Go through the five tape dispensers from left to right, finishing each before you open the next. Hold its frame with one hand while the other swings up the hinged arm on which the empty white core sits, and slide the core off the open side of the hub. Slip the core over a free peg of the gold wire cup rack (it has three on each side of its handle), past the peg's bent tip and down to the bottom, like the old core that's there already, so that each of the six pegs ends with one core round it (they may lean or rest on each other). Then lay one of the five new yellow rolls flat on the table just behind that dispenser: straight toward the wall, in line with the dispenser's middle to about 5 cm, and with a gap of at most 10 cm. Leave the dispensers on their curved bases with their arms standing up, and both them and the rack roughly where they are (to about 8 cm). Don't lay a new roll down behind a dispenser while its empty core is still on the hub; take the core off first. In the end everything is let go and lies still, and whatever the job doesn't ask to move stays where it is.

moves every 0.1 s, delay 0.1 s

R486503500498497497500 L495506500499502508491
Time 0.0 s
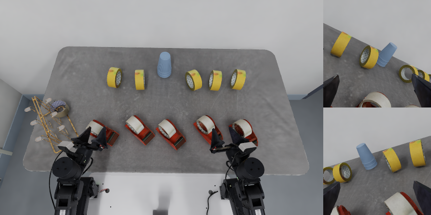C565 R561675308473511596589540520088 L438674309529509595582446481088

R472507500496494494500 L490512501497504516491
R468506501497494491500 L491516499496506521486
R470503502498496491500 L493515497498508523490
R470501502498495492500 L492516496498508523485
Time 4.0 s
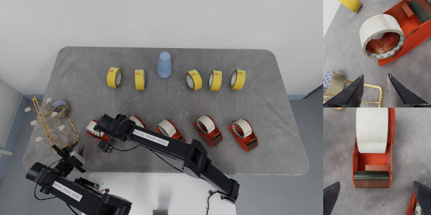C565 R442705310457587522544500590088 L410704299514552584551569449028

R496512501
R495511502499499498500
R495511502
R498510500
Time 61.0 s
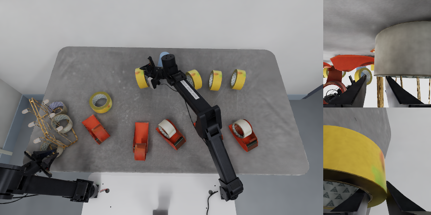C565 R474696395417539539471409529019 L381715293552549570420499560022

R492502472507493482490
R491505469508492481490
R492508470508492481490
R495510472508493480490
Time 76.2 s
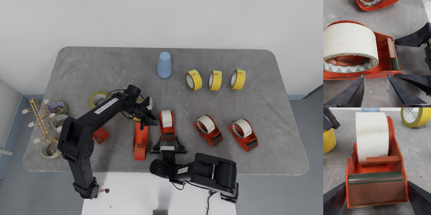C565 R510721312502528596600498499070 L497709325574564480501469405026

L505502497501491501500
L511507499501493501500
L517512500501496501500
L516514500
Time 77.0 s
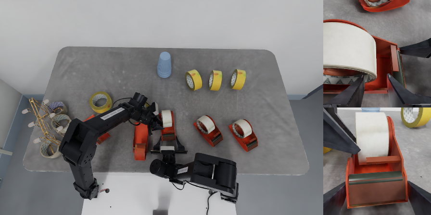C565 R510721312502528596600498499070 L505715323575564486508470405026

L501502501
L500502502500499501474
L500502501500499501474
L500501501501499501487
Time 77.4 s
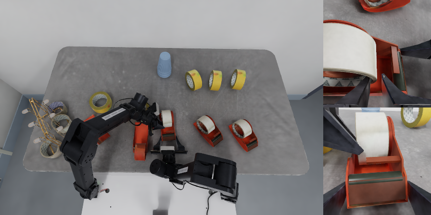C565 R510721312502528596600498499070 L505715323576564487508471405006

L499503498499500502495
L499503498499500502495
L499502499499500502495
L499492496494500501495
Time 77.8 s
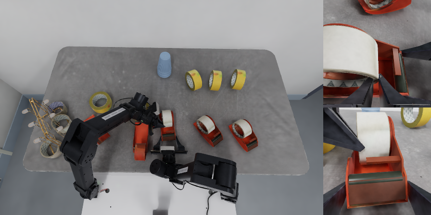C565 R510721312502528596600498499070 L506715323576564487508471405005

L499482494489500500495
L499470487483500498495
L502462481480501495495
L503470483485502495495
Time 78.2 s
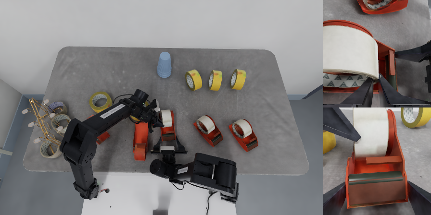C565 R510721312502528596600498499070 L504708321574564478511457411005

L504471478483502494495
L504469472480502494495
L504469464476502494495
L504472461475502495495
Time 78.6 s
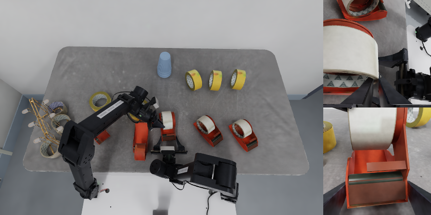C565 R510721312502528596600499499070 L505698314577554466507440421005

L503482463476501497495
L502489466477501499495
L501496474482500500495
L500499481487500501495
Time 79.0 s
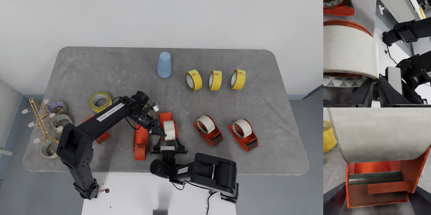C565 R510721312501529596600498499070 L507693302578538451503419441006

L492501491494500501495
L485501497
L475501499
L469501499503500500495
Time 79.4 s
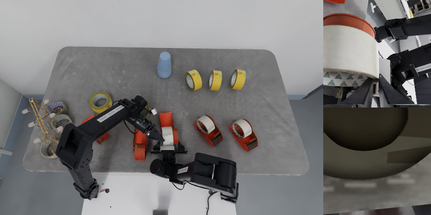C565 R510721312502529596600498499070 L502693298578535449504415448005

L470490502502496500495
L473479505501493500495
R499500499500500500518 L479469512497488497496
R499500499500500500518 L481470516494484497496
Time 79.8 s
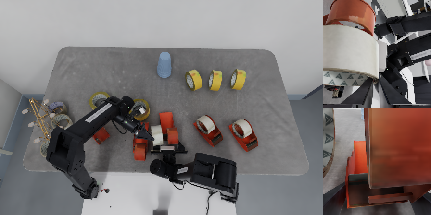C565 R511721312502528596600498498074 L491688300582537455511414450005

R499501499500500500512 L481471519491481496495
R499502499 L481471521490481496496
R500491491499495500500 L480472522489482496496
R501479482499490499500 L479473520489482496496
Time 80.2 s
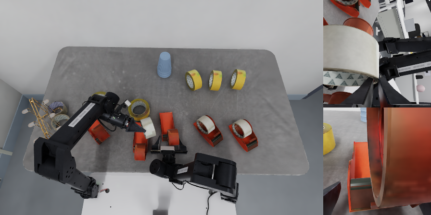C565 R511719311501527596600498499086 L483680308591531472521408467005

R501471483498490498500 L476474518489482496496
R503470487497493496500 L475476516489482495496
R506470492496496494500 L473479513488483495496
R507470496496498492500 L473479511489483496496
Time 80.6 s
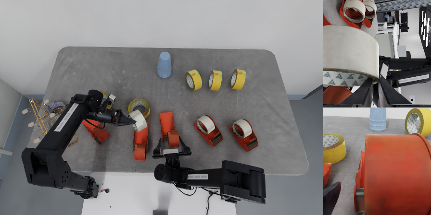C565 R512706306493529596600497508086 L473673314596526489525404488005

R506469499495498492500 L472481509489483496496
R506469500495499491500 L471481509490482496496
R504469502494499489493 L470484508489482496496
R502470504493499488493 L469484507490483496496
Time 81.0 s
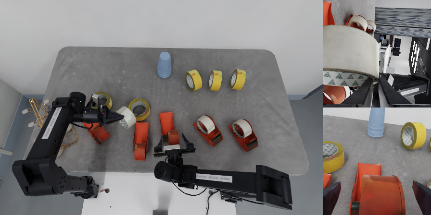C565 R513692307496534594599488509084 L461668317597525508524403510005

R497473509492498485492 L469486507489483496496
R493476514491497482495 L469486507490482496496
R487487519490495479493 L468486507491482496496
R484496522490494478495 L468488507491483496496
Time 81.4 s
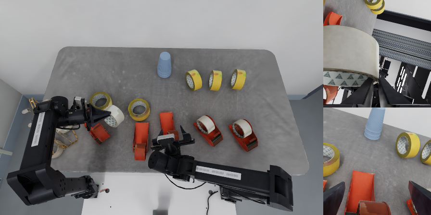C565 R510681313502543590595470512074 L449665320593525527516406531005

R484504525490493478493 L468489506490483496496
R484506527491493479494 L467489506491483496496
R489508528492493479492 L467490506490483496496
R493509529492493479495 L466491506490483497496
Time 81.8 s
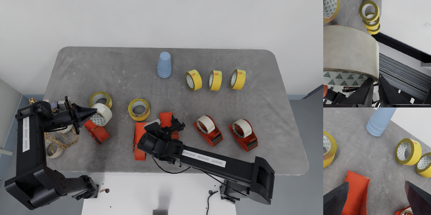C565 R505683323509551585582448523065 L436663322586526543502412548005

R498508530492494479493 L466491505489483497496
R501508531492495480495 L465492504489483496496
R506508531491495479492 L465493503489484496496
R509509531491495479494 L465493503489484496496
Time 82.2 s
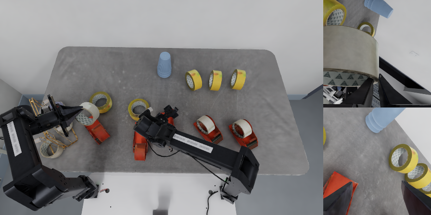C565 R506685336519556581565431532056 L422661324576530557486421560005

R512509531491496479493 L465493503489484495496
R513510531491496480495 L465494502489484495496
R515510531491496480493 L464495501488484495496
R516509531491496480495 L464494501488484495496
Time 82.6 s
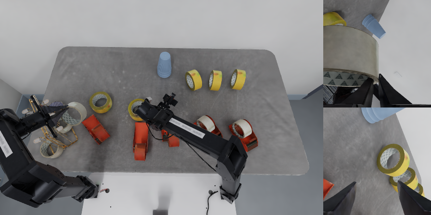C565 R512688348532557576544420542047 L408660325566536566468434568005

R516509531491496479500 L463495500488484494496
R516509531491496479500 L463495499489484494496
R515510531491496479500 L463496499489484493496
R514510531491496479500 L463496498489484493496
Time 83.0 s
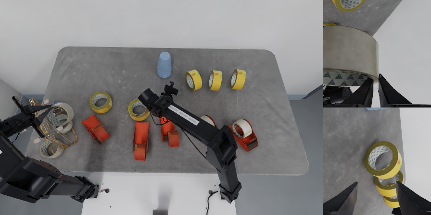C565 R518691360543556571521417552045 L394660325554543572448449569005

R512510530491496479500 L462497498488484493496
R511511530491496479500 L462497497488484493496
R511512531491495479500 L463499496488484493496
R511513531491495479500 L463501496488483493496
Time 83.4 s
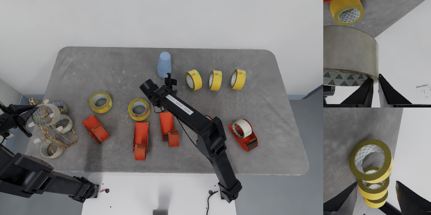C565 R523695372554550567497421562045 L379660325544550575430466563005

R513513531491495479500 L463503496489483493496
R514514530492496479500 L462504496489484493496
R516514529493497482500 L462506496489484493496
R518514527494497484500 L463508495489484493496
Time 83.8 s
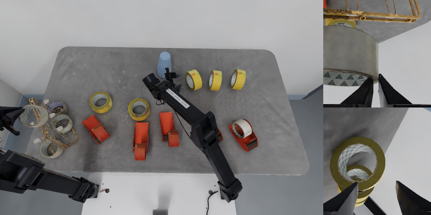C565 R528700384563542565475431568045 L365662324534558574416484551005

R511509516496498491500 L477504497493490496496
R508507513499499496500 L480505497494491497496
R506508511 L479506497494490497496
R508510512 L477508496494490497496
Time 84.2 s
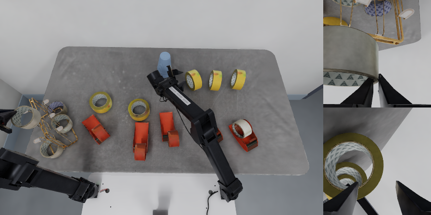C565 R532701389565538566468435569045 L357666322528564571409495541005

R507510508 L484503498496493499496
R502509504 L488502499497495500496
R498508501 L488503499497495500496
R498508501 L487504498497495500496
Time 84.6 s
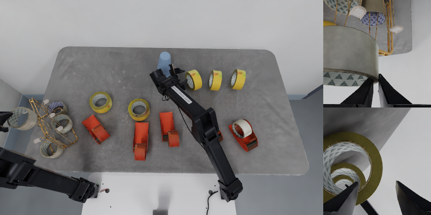C565 R535702391566538565468435569045 L352668322525567570406500534005

R498507501 L488503498498495501496
R498507501 L489502498499496501496
R498505500 L490502499499496500496
R499503500 L490502499498496500496
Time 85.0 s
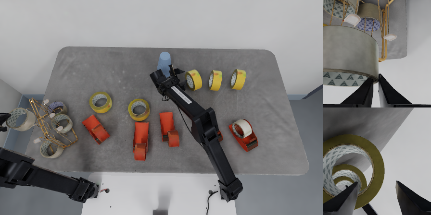C565 R534703391565539565468436570045 L349671322523569568404503528005

L490501499498496501496
L493499499499497501496
L495498499
L496498499
